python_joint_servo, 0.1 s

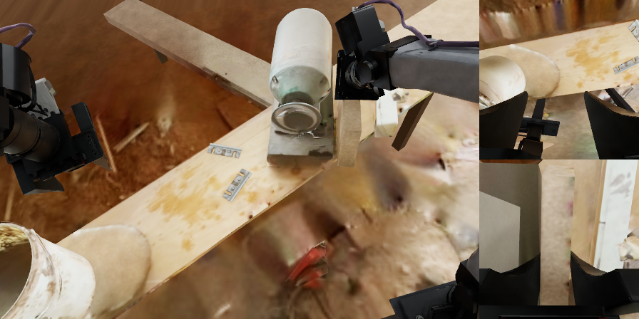R joints 6 107 74 -19 16 23, 459 -291 86, 62 -20 -76, -36 -93 -4, 37. L joints -9 98 102 -73 -7 -18, 347 265 230, 37 6 -93, 17 -99 1, 85. Camera 14 -8 670, 52 1 -85, -24 -96 -15
right.servo_j([0.113, 1.872, 1.284, -0.324, 0.272, 0.406])
right.gripper.move(0.037)
left.servo_j([-0.160, 1.705, 1.777, -1.279, -0.119, -0.309])
left.gripper.move(0.085)

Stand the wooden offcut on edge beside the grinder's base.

right.servo_j([0.107, 1.856, 1.274, -0.280, 0.291, 0.404])
right.gripper.move(0.000)
left.gripper.move(0.086)
